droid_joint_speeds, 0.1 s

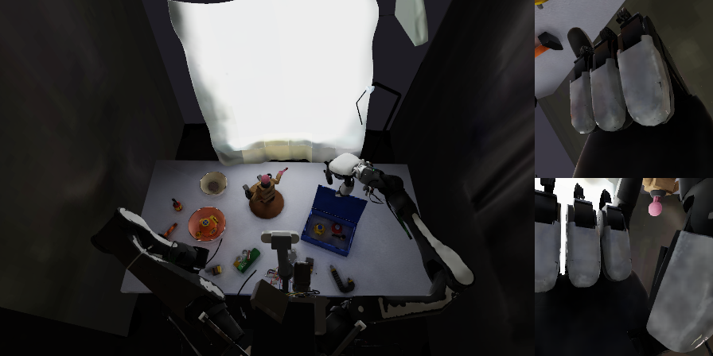R joints 6 -43 63 32 -30 -96, 445 -196 233, -27 50 -82, -88 -47 1, 35, tips 33 105 75, 35 44 80, 22 77 10, 38 76 -3, 52 74 -17. L joints 66 -39 23 50 90 -108, 198 386 89, 50 -3 -86, 3 100 -2, 67, tips 30 -114 77, 31 -22 80, 21 -71 12, 36 -70 -1, 51 -70 -13. Camera -127 9 1200, 53 3 -85, 4 -100 -2

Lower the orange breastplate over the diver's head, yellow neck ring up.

[0.00, 0.00, 0.00, 0.00, 0.00, 0.00, 0.57, 0.000, 0.000, 0.000, 0.000, 0.000, 0.000, 0.000, 0.000, 0.000, 0.000, 0.000, 0.000, 0.000, 0.000, 0.000, 0.17, -0.10, 0.00, -0.02, 0.06, -0.25, 0.22, 0.000, 0.000, 0.000, 0.000, 0.000, 0.000, 0.000, 0.000, 0.000, 0.000, 0.000, 0.000, 0.000, 0.000, 0.000]
